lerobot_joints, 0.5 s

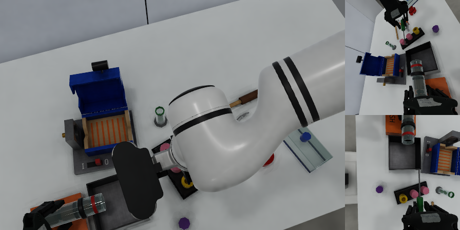R joints 91 102 -162 -77 -105 -65 181, 317 -14 97, 20 -3 -98, 98 2 20, 16. L joints 12 -78 121 101 -75 -26 102, 288 234 78, 52 -43 -74, -82 0 -58, 34. Camera 170 53 679, 38 -12 -92, -30 -95 0
{"right_j1.pos": 90.6, "right_j2.pos": 101.7, "right_j3.pos": -162.0, "right_j4.pos": -76.8, "right_j5.pos": -105.1, "right_j6.pos": -64.6, "right_j7.pos": 181.1, "right_grip.pos": 26, "left_j1.pos": 12.2, "left_j2.pos": -77.9, "left_j3.pos": 120.8, "left_j4.pos": 101.1, "left_j5.pos": -75.3, "left_j6.pos": -26.3, "left_j7.pos": 101.6, "left_grip.pos": 55}

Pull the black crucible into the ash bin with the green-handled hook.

{"right_j1.pos": 75.4, "right_j2.pos": 86.4, "right_j3.pos": -159.8, "right_j4.pos": -76.0, "right_j5.pos": -107.9, "right_j6.pos": -58.2, "right_j7.pos": 157.3, "right_grip.pos": 2, "left_j1.pos": -7.3, "left_j2.pos": -89.6, "left_j3.pos": 116.3, "left_j4.pos": 119.9, "left_j5.pos": -33.7, "left_j6.pos": -77.0, "left_j7.pos": 52.1, "left_grip.pos": 32}
